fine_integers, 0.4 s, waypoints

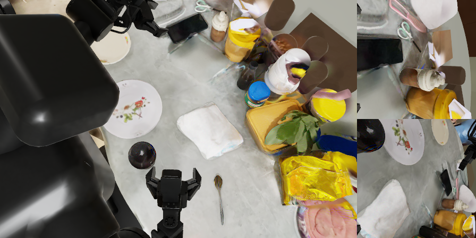R 183 -119 184, 48 63 -61, 80 -60 2, 107. L 455 347 132, 78 -19 -60, -25 -97 -1, 107. Camera 139 -203 978, 16 24 -96, 82 -57 0
18291,-11852,18395,-22508,-11377,-11155,10660,45486,34718,13185,26992,-3479,13537,10660

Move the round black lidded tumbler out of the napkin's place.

10563,-6231,14275,-21603,-11718,-11206,10660,45486,34718,13185,26992,-3479,13537,10660
